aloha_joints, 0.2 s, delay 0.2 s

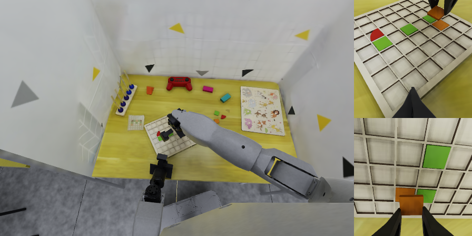R joints -15 -18 44 82 73 -24 80, 492 -83 48, 10 -13 -99, 96 26 6, 24. L joints -23 10 -20 -91 -4 6 7, 389 36 23, 74 -43 -51, -50 -86 -1, 0. Torso joints -140. Base. Head -17 64. Camera 178 37 886, 42 -13 -90, -31 -95 -1
[-0.409, 0.172, -0.353, -1.584, -0.068, 0.105, 0.124, 0.00, -0.259, -0.316, 0.766, 1.426, 1.271, -0.425, 1.405, 0.27, -0.140, 0.000, 0.000, 0.000, -0.305, 1.125]

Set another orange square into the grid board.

[-0.412, 0.172, -0.354, -1.594, -0.073, 0.139, 0.120, 0.00, -0.287, -0.224, 0.835, 1.367, 1.380, -0.557, 1.416, 0.25, -0.140, 0.000, 0.000, 0.000, -0.305, 1.126]
